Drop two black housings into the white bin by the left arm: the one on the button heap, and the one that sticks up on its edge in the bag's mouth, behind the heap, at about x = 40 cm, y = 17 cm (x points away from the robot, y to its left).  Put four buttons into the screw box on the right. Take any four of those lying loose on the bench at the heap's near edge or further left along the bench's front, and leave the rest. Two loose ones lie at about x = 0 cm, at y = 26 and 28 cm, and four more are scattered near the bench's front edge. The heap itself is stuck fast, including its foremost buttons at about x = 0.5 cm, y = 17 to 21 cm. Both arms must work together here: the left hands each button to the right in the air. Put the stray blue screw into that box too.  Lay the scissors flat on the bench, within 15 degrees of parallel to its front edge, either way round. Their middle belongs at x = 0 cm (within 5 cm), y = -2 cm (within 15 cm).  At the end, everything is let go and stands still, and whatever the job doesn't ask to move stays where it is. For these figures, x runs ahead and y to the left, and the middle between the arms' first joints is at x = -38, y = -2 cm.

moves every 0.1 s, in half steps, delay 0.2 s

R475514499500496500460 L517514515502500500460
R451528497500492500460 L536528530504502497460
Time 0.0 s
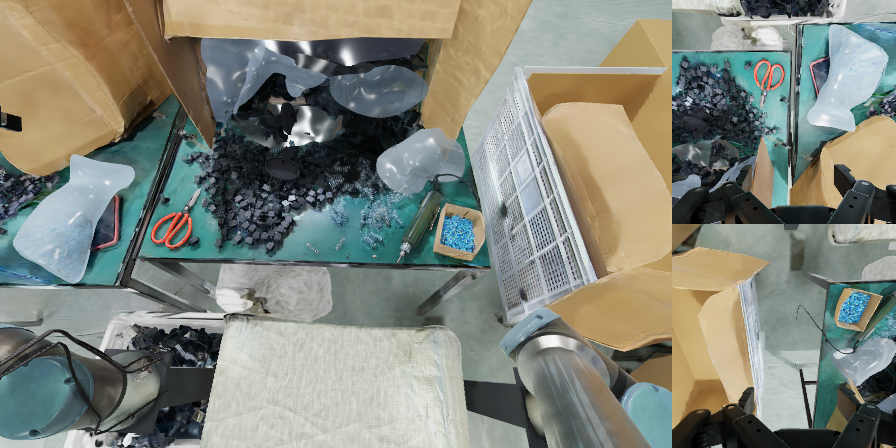C564 R634589319502589545400498508087 L365585334502586550400500504087

R407550496500484500460 L566552555507504495460
R371570495500478498490 L590572574511504494490
R344584494498474498460 L609586589513506491467
R327594493498472498471 L621596597515506491482
R317600491498470498481 L628600602517506491491
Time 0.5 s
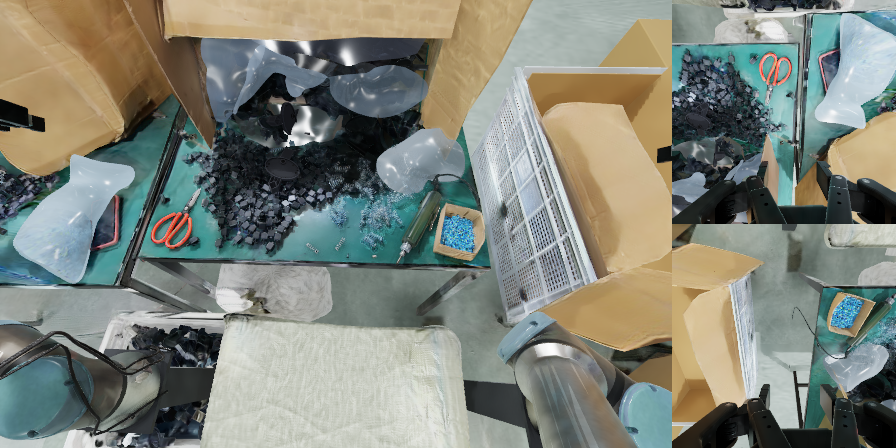C564 R627593319500589545400498503057 L370589338504585552400501505056

R313602490498468498481 L632604605517506491491
R310604488500468498493 L633604607517506491500
R310604488500468498500 L631606609517508491500
R308606488500468498500 L630606611517508491500
R308606488498468498500 L626604614517508491500
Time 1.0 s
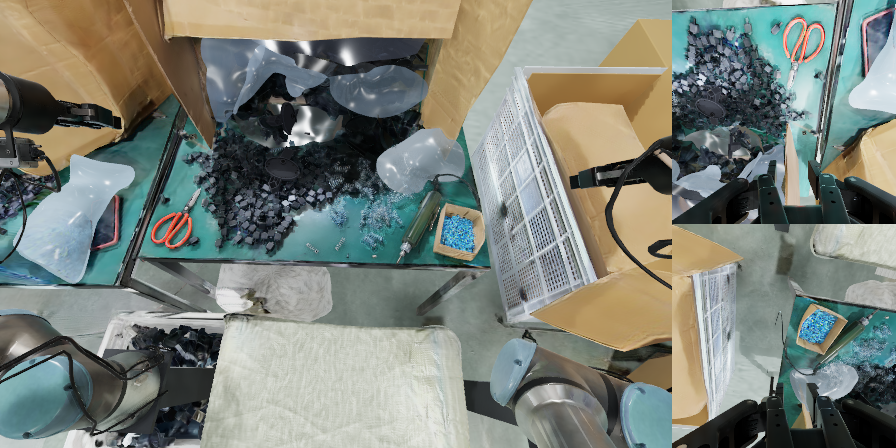C564 R598609318493590544401499486028 L390605355510580559401506509038

R308606488498468498500 L624604616517508491500
R308606488498468498500 L623604619517506491500
R308606488498468498500 L620602623515506491500
R308606486498468498500 L618602626515506491500
R308608486498468498500 L615600630515506491500
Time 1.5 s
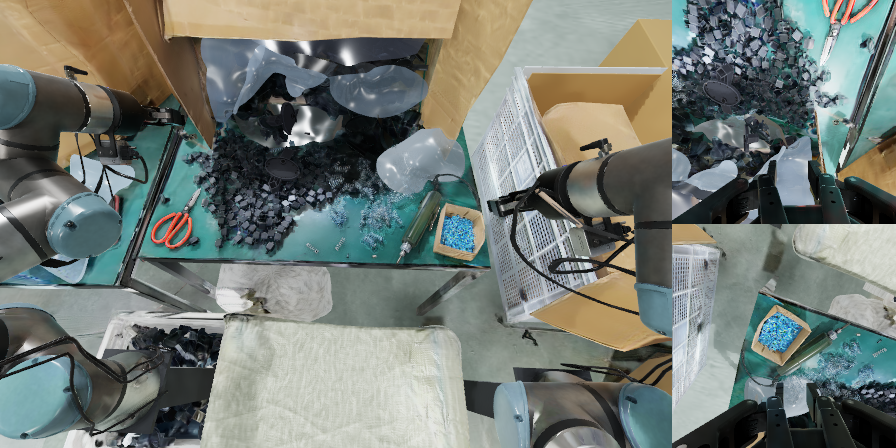C564 R570625317487590541405500470028 L410620373516574565401509514038

R308608486498466498500 L613600633517508491500
R312614488498462498500 L610600636517508491500
R315618489498460498500 L608600638517508491500
R321626492500464498500 L607598640517508491500
R326630495500468500500 L603598643517506491500
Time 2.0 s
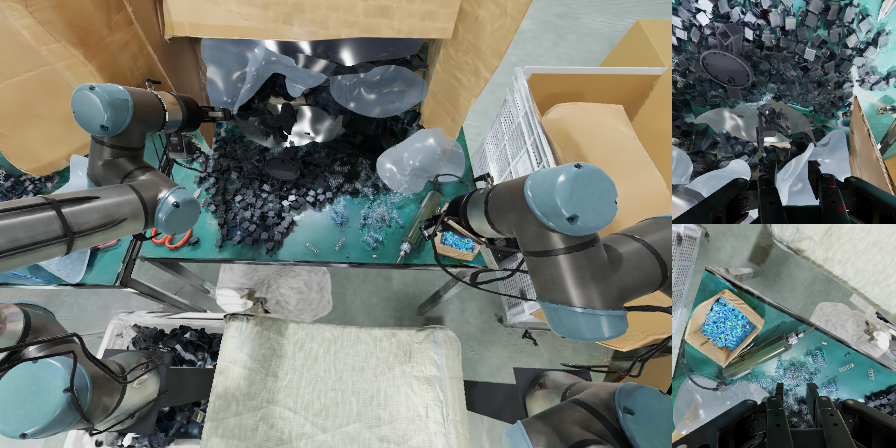C564 R541641316480591537411500454028 L427635392522568570402513518038

R332638496500472500500 L601596643517506491500
R339646499500474500500 L599596644517506491500
R359638499500476498500 L588586628515506491500
R380628499500478498500 L577576613513506491500
R416594500500484498500 L554554579509504494500
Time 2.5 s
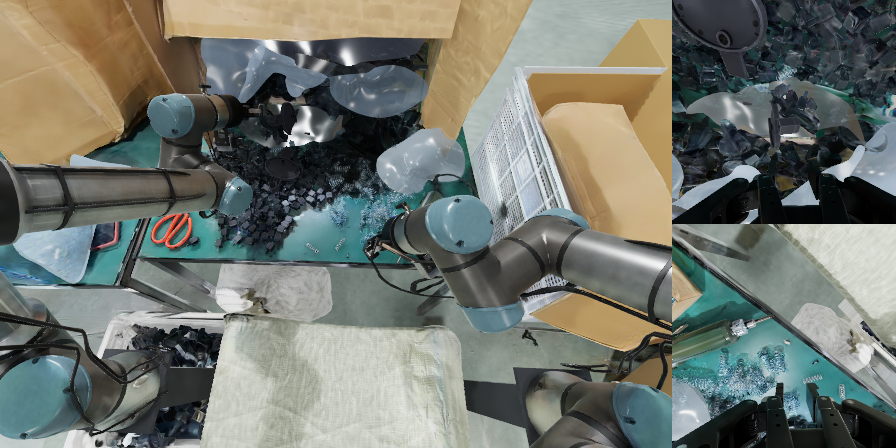C564 R518658315475591533420500440028 L441648411527562574404515522038

R447562500500490500500 L534534550506502497500
R469534500500494500500 L520520529
R484516501 L509510515
R492506500 L503504507
R494502501 L501502504
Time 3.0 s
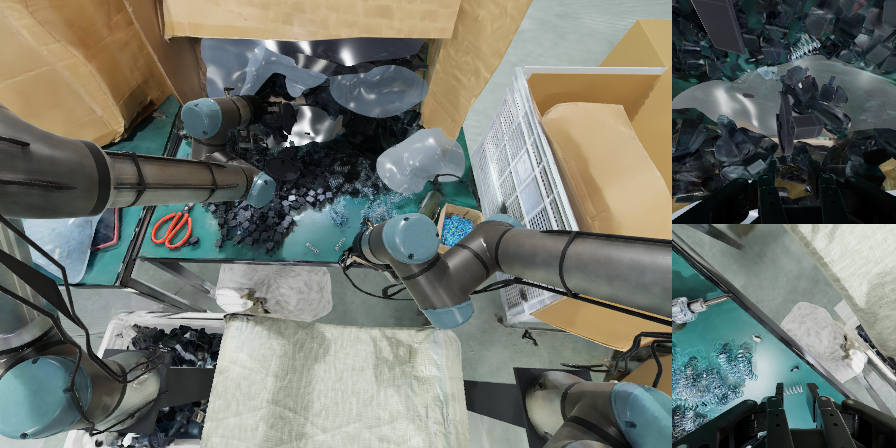C564 R504674315473591530425500433028 L451658425531557576405517525038

hold
hold
hold
hold
hold
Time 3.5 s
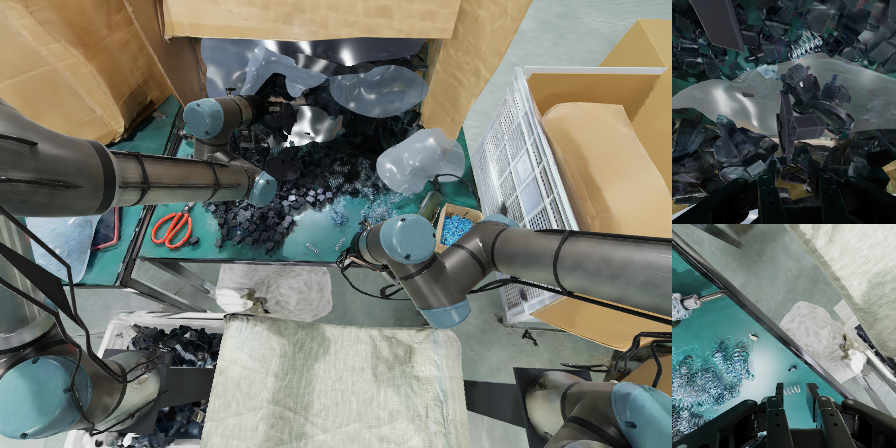C564 R503675315473591530426500433028 L451658426531557577405517525038

hold
R502504500493510497500 L509514515
R500508502485522495500 L518528529
R500512502476538490500 L527544544
R499516504467552486500 L533554553
R499520504462562483500 L533556555
R497522505460566481500 L533554553
R499522504457570480500 L524542540
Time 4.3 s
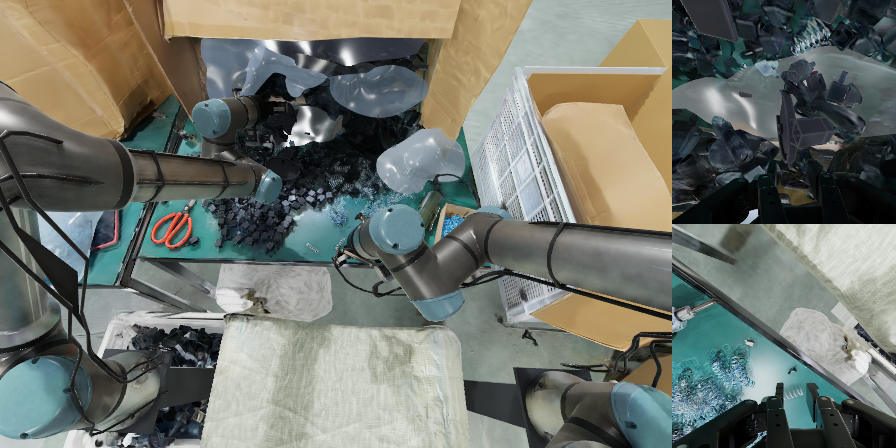C564 R502675315478594526419498441028 L453661429530557577405517525038

R498522502457570480500 L518532529
R498526502462564481500 L512520518
R498528502464556483500 L508512511
R498538502475540488500 L505508505
R498544502484526493500 L502504502
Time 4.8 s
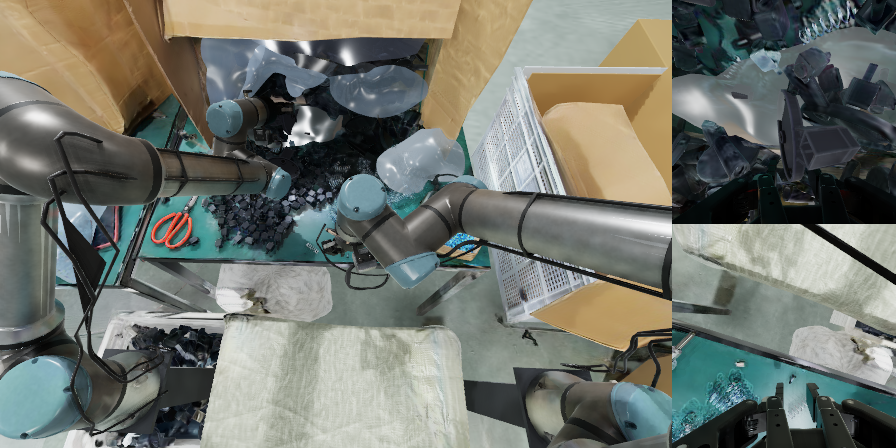C564 R502679316495600508403497476028 L457668436530556577405517525038

R498540502491514496500
R500534500495508497500
R500522500
R500514502
R500508502
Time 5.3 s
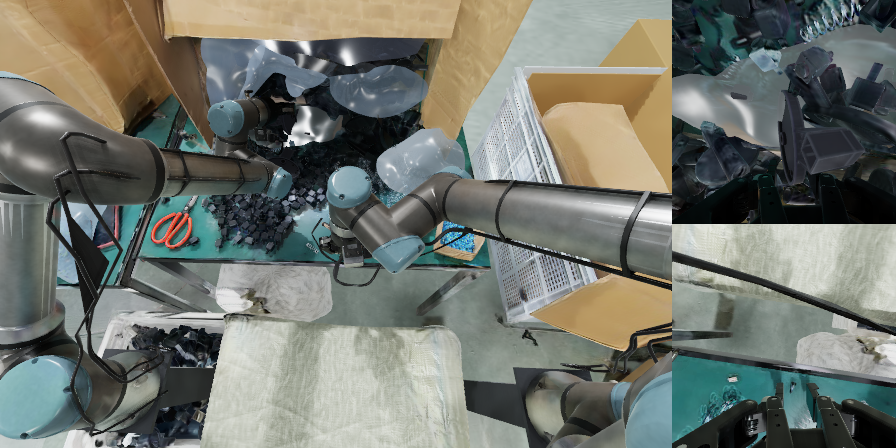C564 R502684316500600500401500490028 L457669436530557577405517525038

R500504502
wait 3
R500502500
R500504500
R500506500
R500506500
R500508500
R502508498
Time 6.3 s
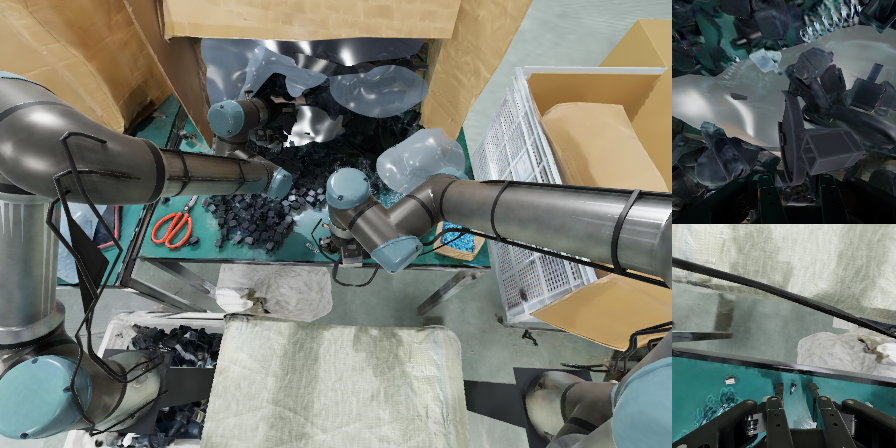C564 R502686317500600500400500491028 L457669436530557577405517525038

R502508498
R500500500
hold
R500498500
R502496498
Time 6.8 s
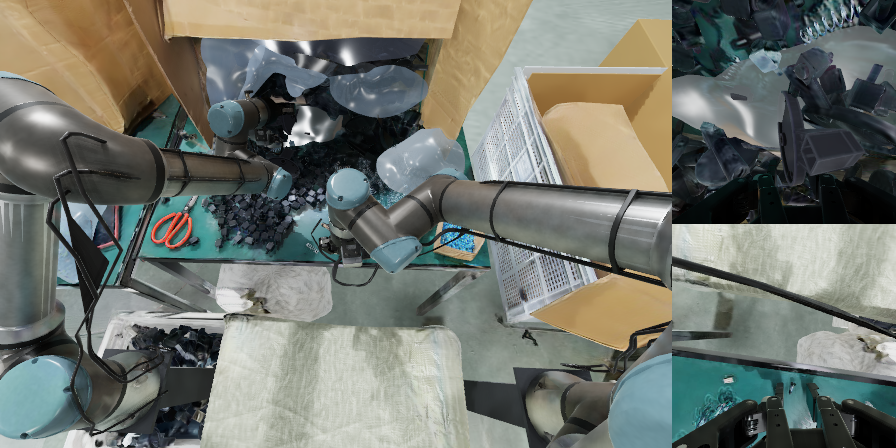C564 R501686317500600500400500491028 L457669436530557577405517525038

R502494498
R500494500
R500496500500500500472 L500500502500500500462
R500500500500500500472 L500500502500500500462
R500498500500500502472 L500500500500500500462
hold
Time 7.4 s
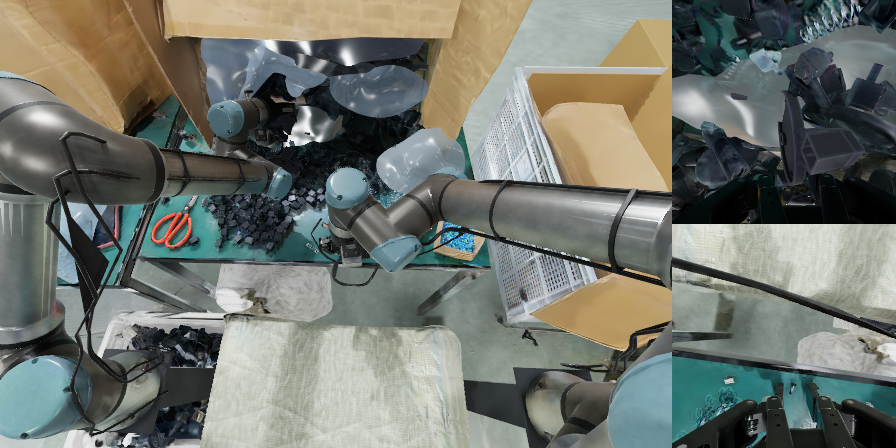C564 R501686317500600499400500491028 L457669436530557577405517525038

R500500500500500500486 L500502500500500500478
L498504500500500500485
L498504500500500500485
L498504500500500500485
L498506500498500500487
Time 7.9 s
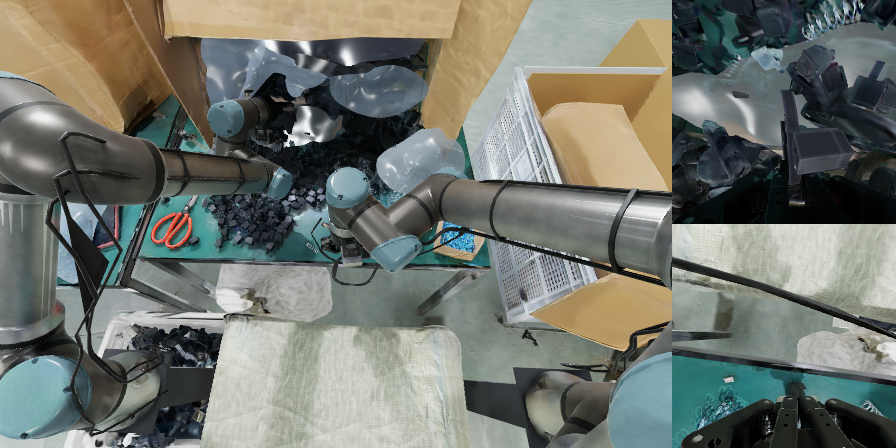C564 R501686317500600500400500491002 L457668436531556577405518525014

L498504500498500500487
L498504500498500500487
L498504498
L500504498
L500504498
L500504498
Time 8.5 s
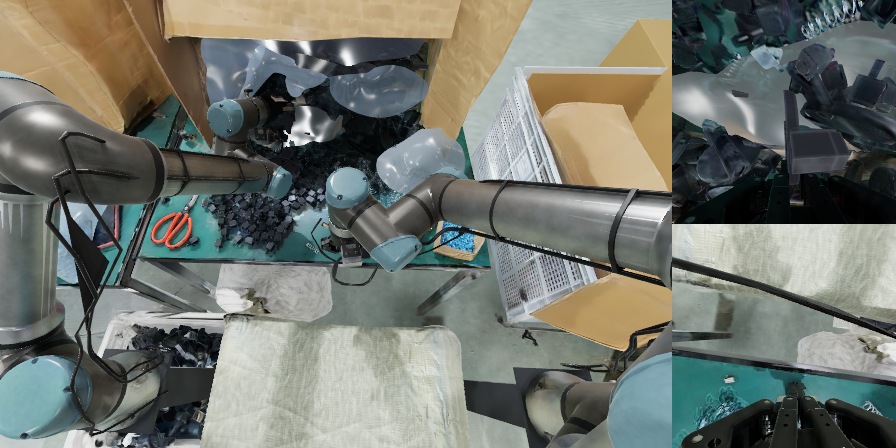C564 R501686317500600500400500491002 L457668436531556577405518525013

R502476500503494504498 L498490488
R504454499505488503498 L496474478
R522420500509476506498 L496460468
R540394498514468509498 L495444462
R578374501518458511498 L494438456
R609362505521452512498 L491438453
R645382513523442516498 L479434433
R669406520526436517498 L467430413
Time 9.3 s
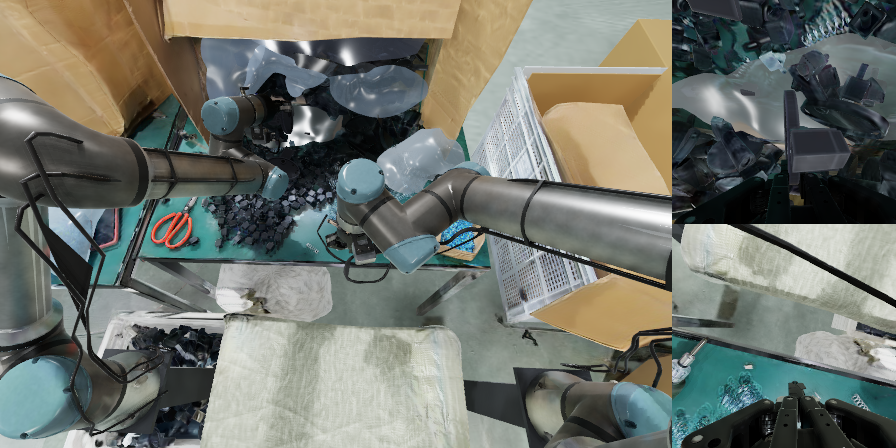C564 R504676317497600504402498480002 L456664433531557576405518525013

R690440526528432519498 L453426393
R706468531528432519498 L442424381
R713486536530432517498 L432430373
R719498537530434517498 L425436368
R719502539528436517498 L414448360491492494490
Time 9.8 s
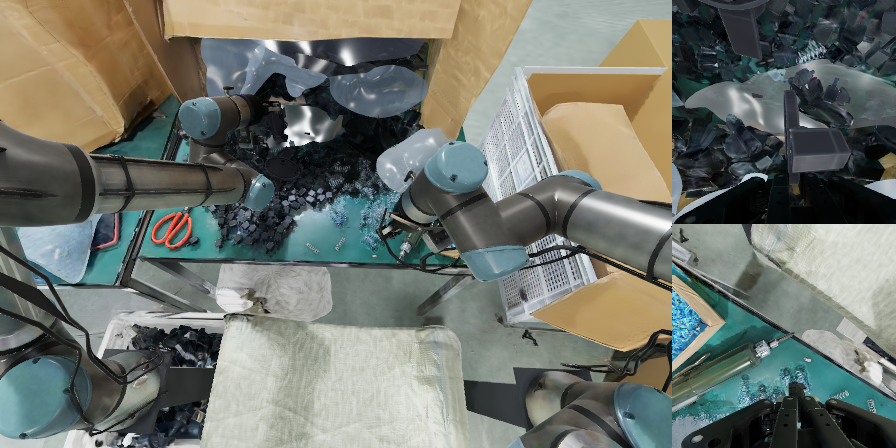C564 R531661320484598514415494447002 L451653419531557576405517525013

R719504539528436517498 L402456354479482486490
R698504535525442515498 L386468343467472478490
R677504529523448514498 L374478333458464473490
R626504520518464509498 L364486327453462470490
R582502513511478506498 L356490322451460469490
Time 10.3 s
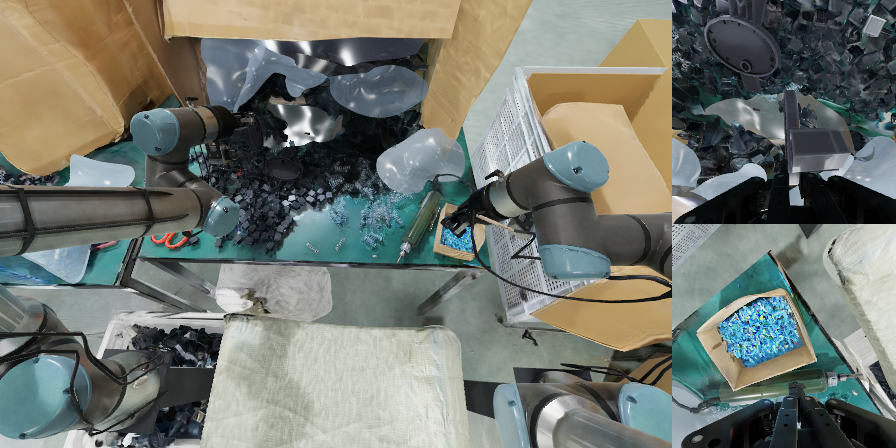C564 R561661326471594519436496423002 L439646401529560574405522520013

R546502505507488503498 L353494319449460469490
R523500502504494501498 L350494317449458469490
R510500500 L350496315449458469490
R504500499 L352496315449458469490
L352496315449458469490
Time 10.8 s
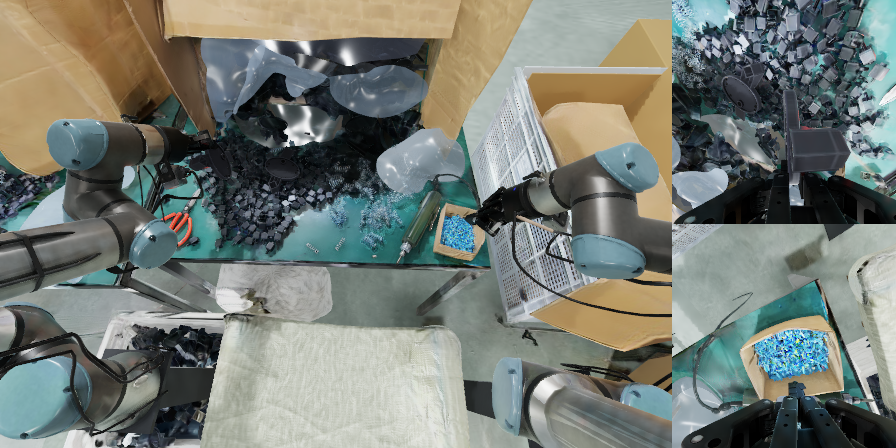C564 R576662328465591520449499414002 L416644372526574562409539490013

L352496315449458469490
L352496315449460469490
L354496314449460467490
L354496314449458467490
L356496314446456466490
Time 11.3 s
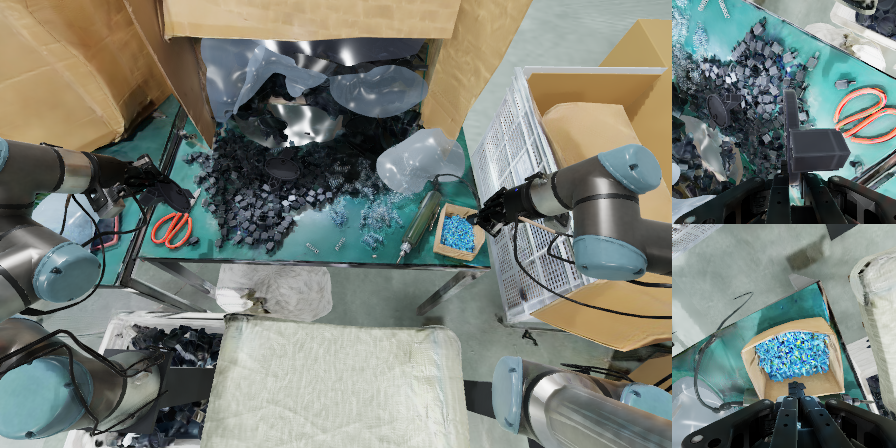C564 R576662328465591521449500414002 L396643347526584547419546463013

L356502316444454464490
L356508316440452463490
L357514322444452464490
L358522324446456466490
L359534328453458466490
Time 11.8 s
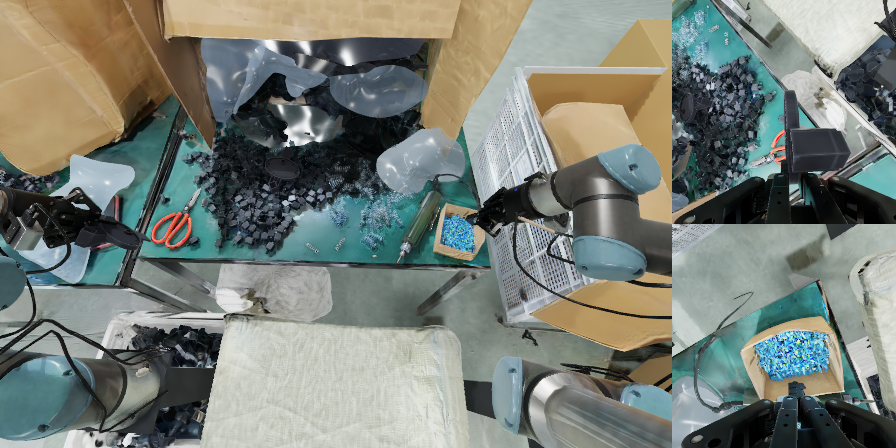C564 R576662328465591521449500414002 L373643320532590529439543434013

L357546332455462470490
L358562336455462470490
L359574342455462470490
L367596349453460468490
L374614353451458467490
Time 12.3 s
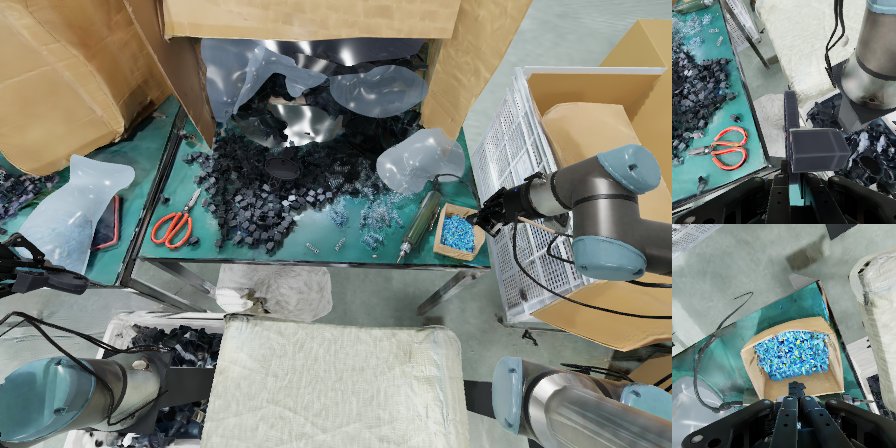C564 R576662328465591521449500414002 L350649294543590512463530412013

L395644368451458467490
L416666380451460467490
L449690404463470477490
L475706423477480484490
L508716447486490491490
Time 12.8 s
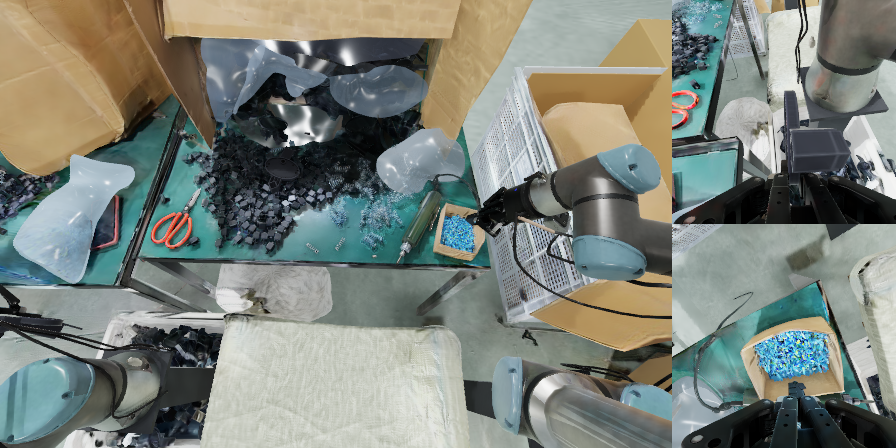C564 R576662328465591521449500414002 L330668271557582500488508401013

L532720465493494495490
L551720482
L566720491
L573718500
L578716503
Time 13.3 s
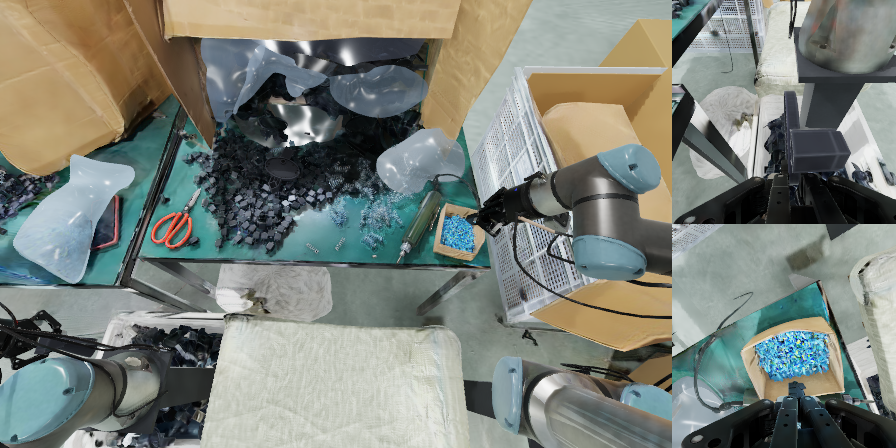C564 R576662328465591521449500414002 L330697264562579497495500400013

L580716505
L582714504
L574694504
L567672501
L549622501
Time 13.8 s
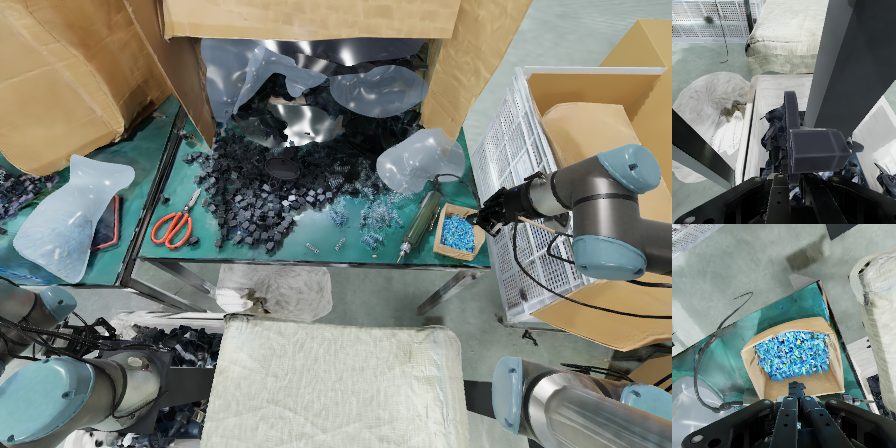C564 R576662328465591521449500414002 L341734265562579497496500400013

L531578500
L518542500
L508520500
L504508501
L500504500
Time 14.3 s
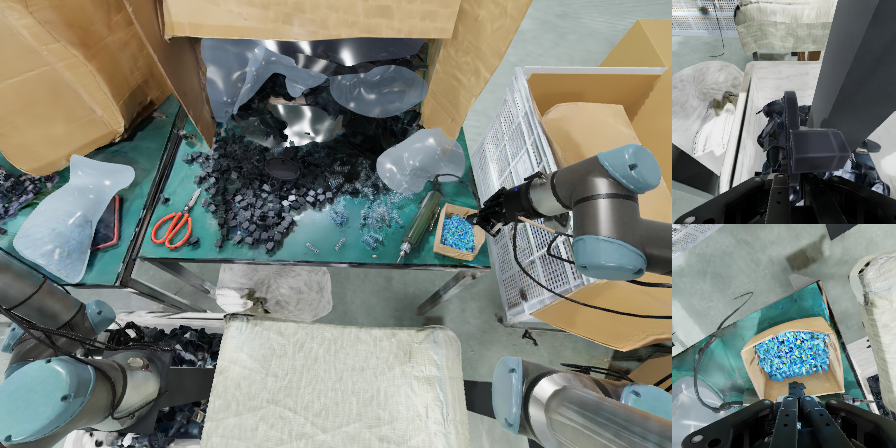C564 R576662328465591521449500414002 L348751265562579497496500400013

hold
hold
hold
hold
R500522502494498491498 L500498500500500500539
R498544502488496482498 L500498500500500500539
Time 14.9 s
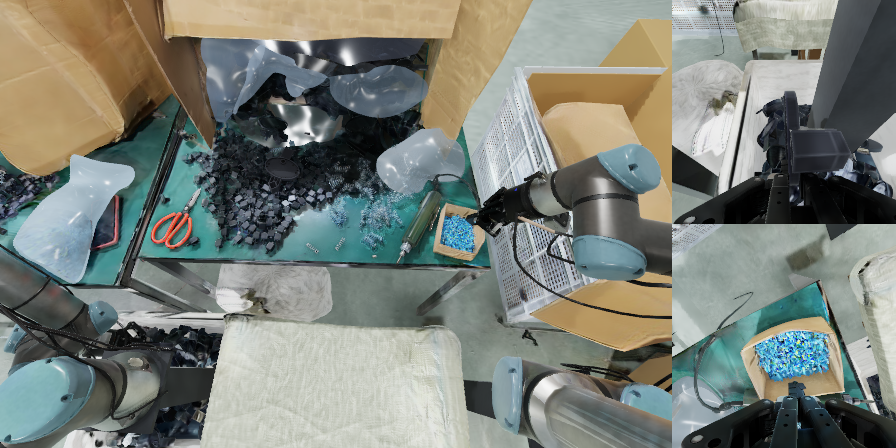C564 R576662328465591521449500414002 L349752265562579497495500400013

R498566502484494472498 L500498500500500500539
R496580503481494465498 L500498500500500500539
R496586503479494463498 L500500500500500500526
R496590503478492461498 L500500500500500500511
R498568502484494470498
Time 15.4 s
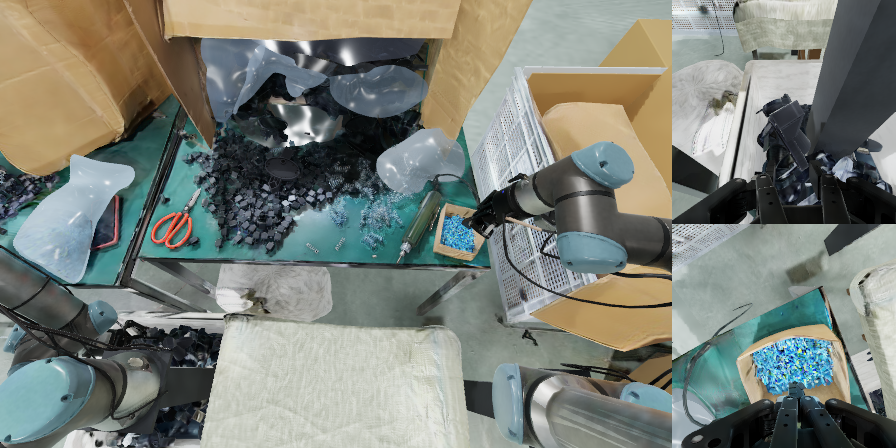C564 R576669328473595515451500413002 L348752265562579497495500400046

R498548502490496480498
R500526502494498489498
R500514500497498494498
R500506500
hold
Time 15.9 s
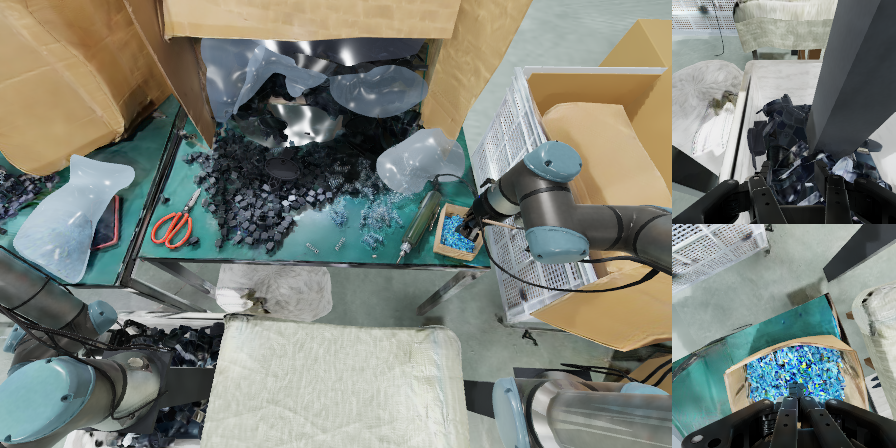C564 R576678328486599507453499412002 L348752265562579497495500400052

hold
hold
R500500500500500500520 L492470500
R500498500500500500520 L482442500
R500500500500500500520 L465392497
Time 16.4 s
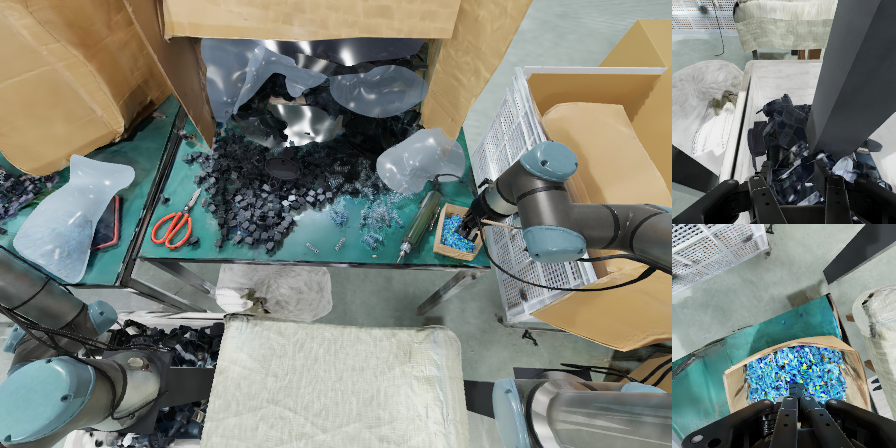C564 R576679329487599506453499412002 L348752265562579497495500400052

R500500500500500500520 L453352497
R500476500500500500507 L442322495
R500454500 L438304494
R500420500 L435294492
R500396502 L435288490
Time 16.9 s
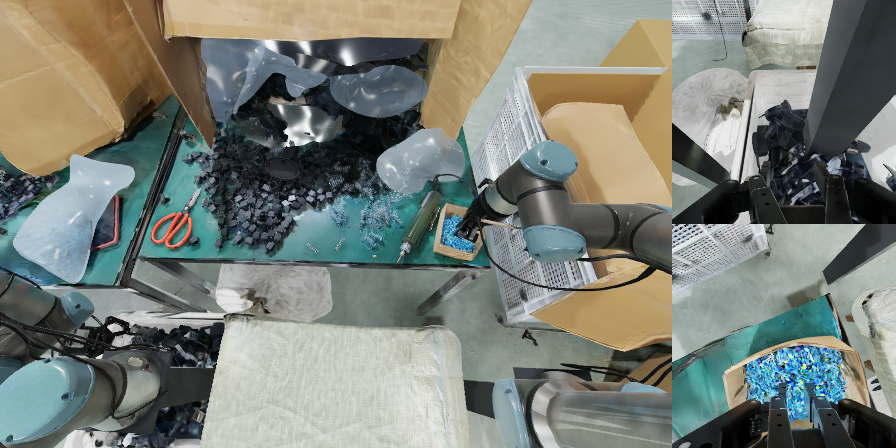C564 R576679328487599506453499411022 L344739265562579497495500400052

R500388500 L436286494
R500390500 L438284496
R500416500 L448282504
R500444500 L458280514
R500468500 L480282532505510505500
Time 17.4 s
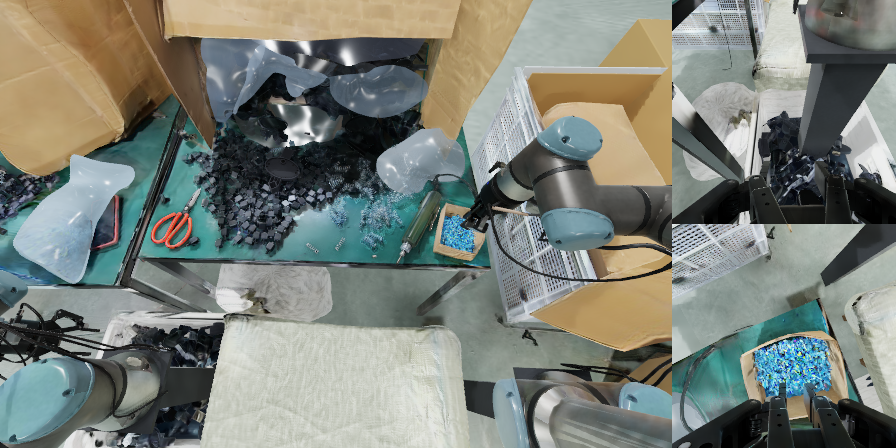C564 R576664329487599506454499411022 L333705265562579497495500400052

R500484500 L499284549510518510500
R500492500 L532300571520534517500
R500496500 L558314591525548524500
L588340609530556527500
L609362621532560528500
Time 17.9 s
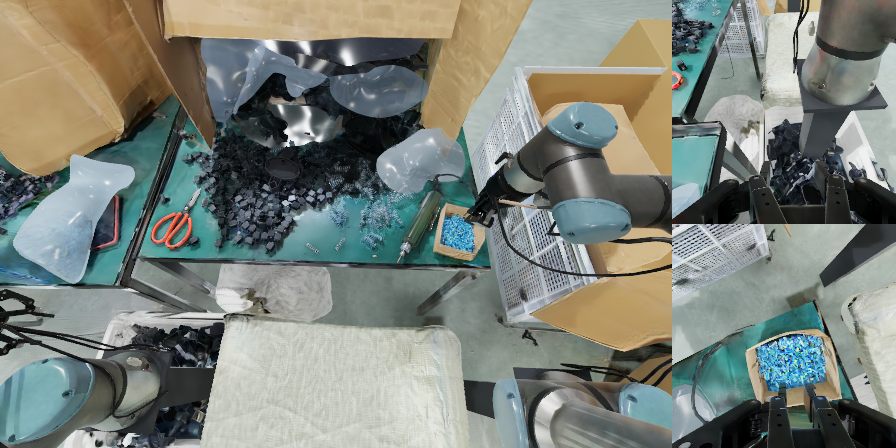C564 R576659329487599506454499411022 L329676269559580496491502400052

L629386630532560528500
L642404633532560528500
L653420635532558528500
L661432636532556526500
L668446632532560528500
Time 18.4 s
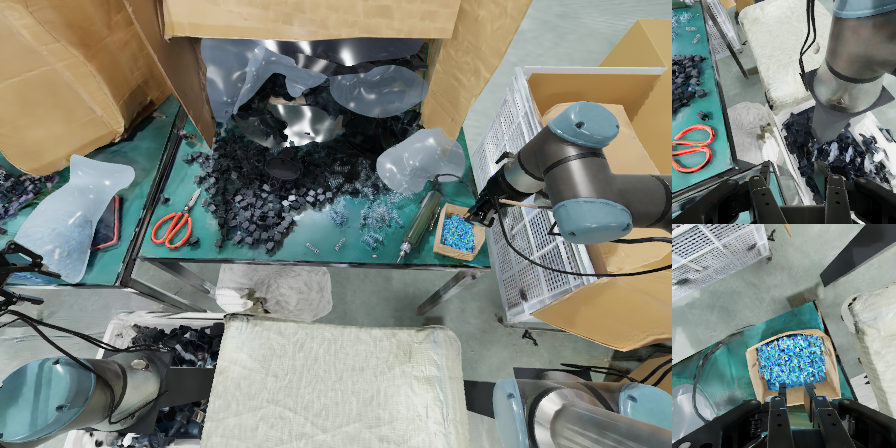C564 R576659329487599506454499411022 L343654287545589493461513409052

L674456631534562530500
L680466628536566530500
L682472628537566532500
L685482625536566530500
L689488622536564530500
